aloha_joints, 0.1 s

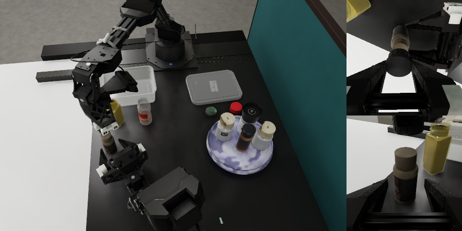R joints 28 29 40 0 -62 -1, -239 -13 55, -46 88 -12, 88 47 1, 58. L joints -28 34 -36 -1 92 -147, -249 7 147, 0 0 -100, 47 -88 -1, 35. Camera -98 -466 815, 7 59 -81, 99 -12 0
[-0.491, 0.600, -0.626, -0.010, 1.603, -2.560, 0.59, 0.485, 0.513, 0.704, 0.006, -1.081, -0.012, 0.99]

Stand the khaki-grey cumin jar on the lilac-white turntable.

[-0.491, 0.600, -0.626, -0.010, 1.603, -2.560, 0.00, 0.486, 0.528, 0.673, 0.007, -1.064, -0.013, 0.99]
